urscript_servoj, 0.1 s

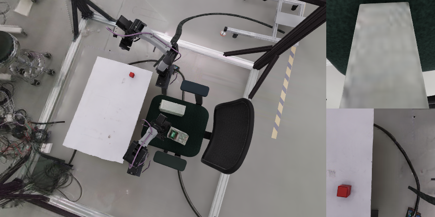R joints -12 74 92 -78 -7 -12, 280 -398 321, 50 1 -87, 3 -100 0, 90. L joints -106 103 53 -30 27 -100, -163 75 34, -48 -2 -88, -13 -99 9, 90. Camera -154 119 1391, 5 -15 -99, -96 -29 -1
servoj([-0.2059, 1.2981, 1.6021, -1.3662, -0.1135, -0.2037]) # right
rq_move(0) # right
servoj([-1.8544, 1.7901, 0.9174, -0.5267, 0.4787, -1.7464]) # left
rq_move(0) # left

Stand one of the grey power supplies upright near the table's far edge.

servoj([-1.9410, 1.7806, 0.9326, -0.4725, 0.4500, -1.8575]) # left
